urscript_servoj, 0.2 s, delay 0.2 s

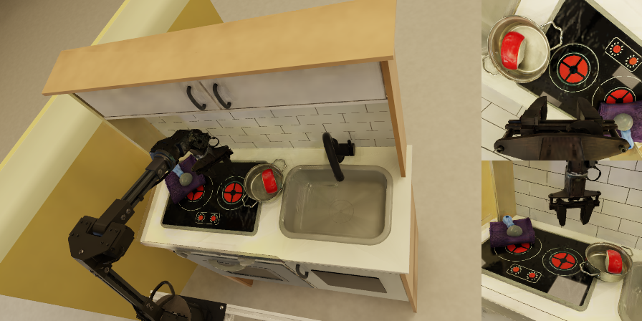R joints -5 14 9 0 61 -42, 348 -32 98, 7 0 -100, -59 81 -4, 40. Camera 13 -499 847, 38 45 -81, 22 -89 -40
servoj([-0.0871, 0.2486, 0.1646, 0.0052, 1.0574, -0.7244])
rq_move(74)

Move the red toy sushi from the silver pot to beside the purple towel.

servoj([-0.3011, 0.3432, 0.0935, 0.0043, 1.0917, -0.7075])
rq_move(78)
